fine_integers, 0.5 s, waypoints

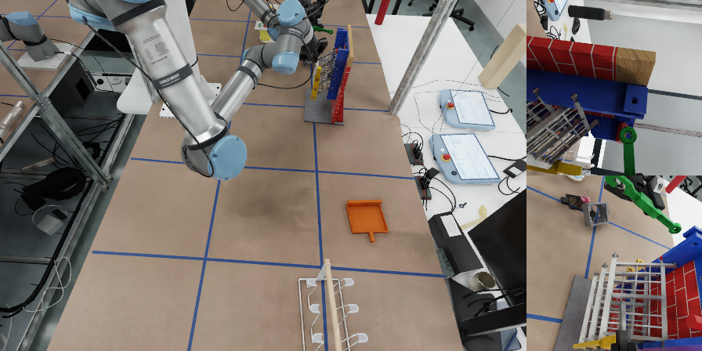R 553 -96 325, 38 52 -77, 88 7 48, 12. L 580 95 344, 43 -90 -9, 17 -2 99, 13. Camera 403 -1124 972, -2 58 -82, 100 6 1
55254,-9631,32539,-18368,-22730,-10547,1239,57962,9453,34363,15961,4831,2240,1275

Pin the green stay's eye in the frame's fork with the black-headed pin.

63044,415,35921,-22041,-22440,-6604,0,58621,9476,34483,15902,4814,2218,0
